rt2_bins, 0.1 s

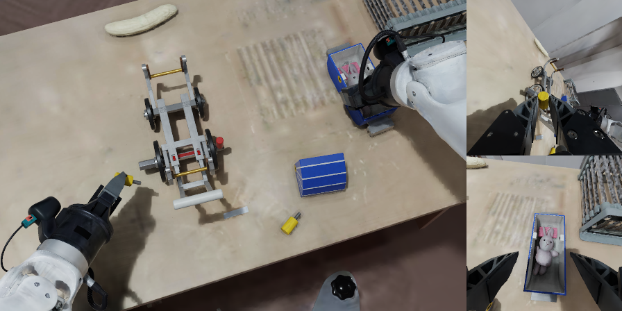R 588 -340 68, 49 10 -87, 20 -98 1, 88. L 505 124 121, 73 -55 -40, 8 -52 85, 17. Camera 175 26 1003, 35 -9 -93, -26 -97 0

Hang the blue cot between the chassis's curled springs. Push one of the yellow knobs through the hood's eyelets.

0 128 128 128 127 128 128 1 137 130 130 117 132 137 249
